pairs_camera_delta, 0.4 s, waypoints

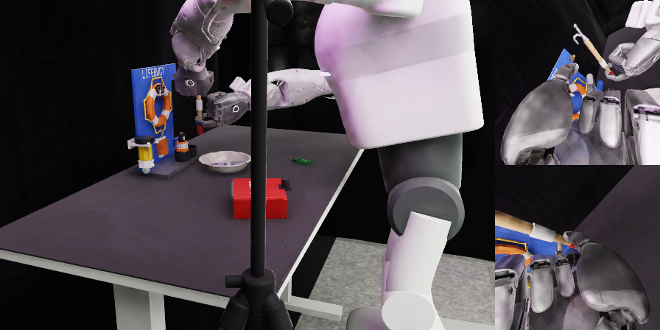R -151 -149 1460, -88 5 47, 44 -24 86, 9, tips -44 -87 190, -44 -106 193, -28 -78 95, -8 -81 90, 11 -88 80. L -162 -251 1307, 0 -27 96, 14 95 27, 26, tips -49 81 190, -47 116 190, -28 84 91, -7 86 85, 10 93 75. Camera 391, 0 -96 -28

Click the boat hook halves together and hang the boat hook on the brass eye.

R: position x=-15 y=+4 z=+0 rotation rx=-0.1 ry=+2.9 rz=+0.9 grip=-9 thumb thumb_x=+0 thumb_y=+1 thumb_z=+0 index index_x=+0 index_y=+0 index_z=+0 | L: position x=+0 y=+0 z=+0 rotation rx=+0.0 ry=+0.0 rz=+0.0 grip=+3 thumb thumb_x=+0 thumb_y=+0 thumb_z=+0 index index_x=+0 index_y=+0 index_z=+0 middle middle_x=+0 middle_y=+0 middle_z=+0
